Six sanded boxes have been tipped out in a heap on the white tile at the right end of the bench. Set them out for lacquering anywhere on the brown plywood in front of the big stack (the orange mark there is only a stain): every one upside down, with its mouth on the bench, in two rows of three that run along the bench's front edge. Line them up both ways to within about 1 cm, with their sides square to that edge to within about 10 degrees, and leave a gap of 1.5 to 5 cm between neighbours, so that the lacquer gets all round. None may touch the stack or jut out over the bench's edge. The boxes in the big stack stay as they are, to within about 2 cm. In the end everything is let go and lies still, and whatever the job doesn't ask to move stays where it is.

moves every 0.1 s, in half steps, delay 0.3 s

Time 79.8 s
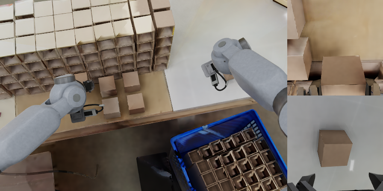C568 R581754382532584544449476583086e580633284 L439766363491587549402500481060e393675257

R507518489504464491500 L500536498500500502506
R509520490502466490500 L500530498
R507524489502464490500 L500524498
R509522490504464491500 L498520500
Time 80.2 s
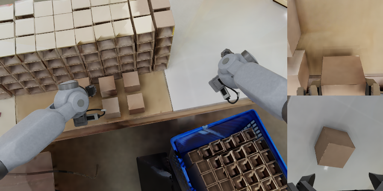C568 R582756381525580555428478565086e584631281 L439776363490587549402499481060e394679258

R512526486502464490500 L500510500498500500522
R511526490502464490500 L500506498498500500522
R512526493504464491500 L500502498500500500516
R513530491504464491500
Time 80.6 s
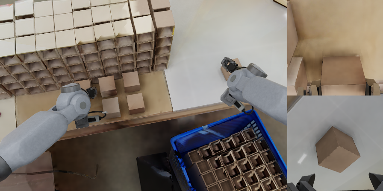C568 R583761380514577562411482542086e586632280 L439779363490587549402499481065e395681258

R514528491502466490500
R512526495503466488500
R512520501505464489500 L499480496
R511520498505464489500 L500460492
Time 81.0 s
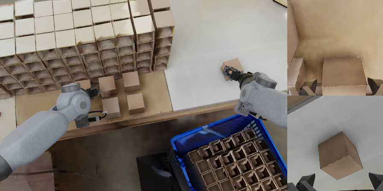C568 R584766379501574567402487516086e588634280 L439779363490587549402499481081e395680258

R514518501507466489500 L502434492502502499500
R507518504504466491500 L506422491503502497500e473480477
R509512504501480494500 L505446495e481490483
R506504510503484495500 L508454492505510487500
